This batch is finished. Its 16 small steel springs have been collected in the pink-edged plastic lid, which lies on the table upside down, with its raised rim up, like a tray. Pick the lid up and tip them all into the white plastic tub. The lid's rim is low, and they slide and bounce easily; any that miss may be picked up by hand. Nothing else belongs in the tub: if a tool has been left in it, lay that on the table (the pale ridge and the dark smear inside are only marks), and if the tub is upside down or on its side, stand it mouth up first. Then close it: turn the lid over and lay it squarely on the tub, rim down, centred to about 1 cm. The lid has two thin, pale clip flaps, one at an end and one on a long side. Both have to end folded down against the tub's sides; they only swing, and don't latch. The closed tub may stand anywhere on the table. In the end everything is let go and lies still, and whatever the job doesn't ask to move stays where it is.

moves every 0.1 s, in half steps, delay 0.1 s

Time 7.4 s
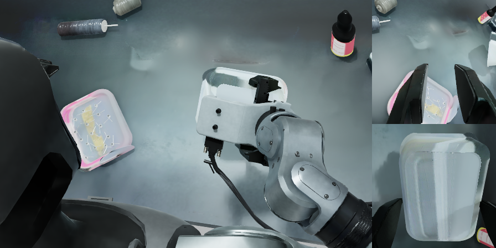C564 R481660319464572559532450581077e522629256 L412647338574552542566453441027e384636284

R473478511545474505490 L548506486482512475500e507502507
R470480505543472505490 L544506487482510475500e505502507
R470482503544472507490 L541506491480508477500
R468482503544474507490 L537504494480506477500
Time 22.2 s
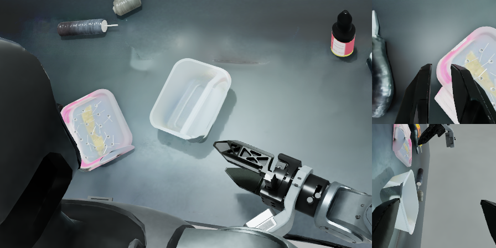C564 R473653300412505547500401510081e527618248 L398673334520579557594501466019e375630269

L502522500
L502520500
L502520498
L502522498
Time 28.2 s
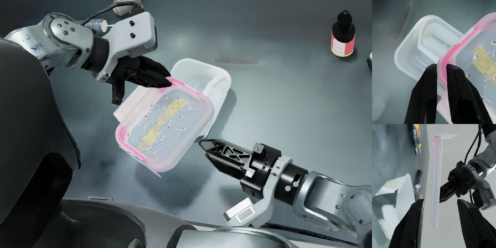C564 R467653304412505547500400510033e525623250 L453658332563578498510490401010e392621306

L505488505
L505488505
L503492504
L500496500
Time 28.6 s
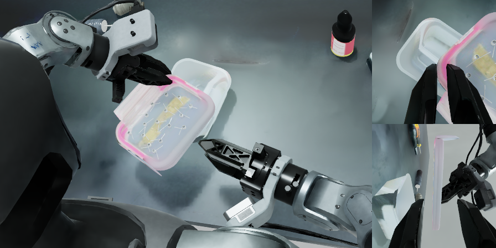C564 R467653304412505547500400510033e525623250 L453657333563577499509491401010e392620306

hold
hold
R487502508
R478502514500496502500
R474502514
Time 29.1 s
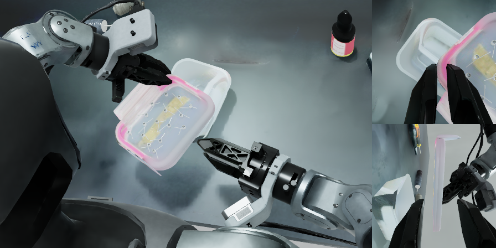C564 R465653305412504547500400509033e525624250 L453657333563578499509491401010e392620306

R487506506
R490506504
R491504506
R487502508
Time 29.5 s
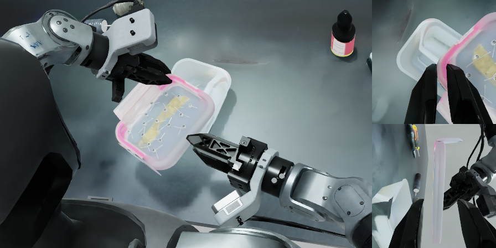C564 R462653306411504545501400510033e524626252 L453656333563577499509491401010e392620306

R487502508
R487502506
R487502506
R490502504
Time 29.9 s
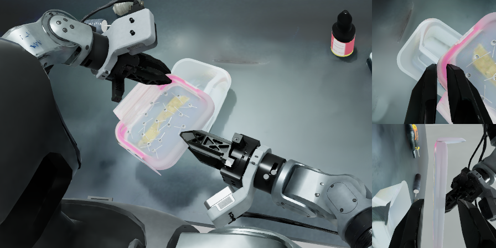C564 R460653308411504545501400510033e523628253 L453656333563577499509491401010e392620306

R496500503
hold
hold
R500500500502498500468
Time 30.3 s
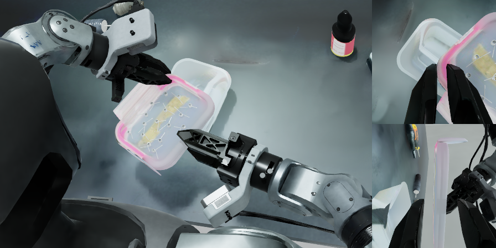C564 R459653308411504545501401510033e522628253 L453656333563577499509491401010e392620306

R500500500502498500468
R500500500500498500482
R500500500502500500492
R500500500502500500492
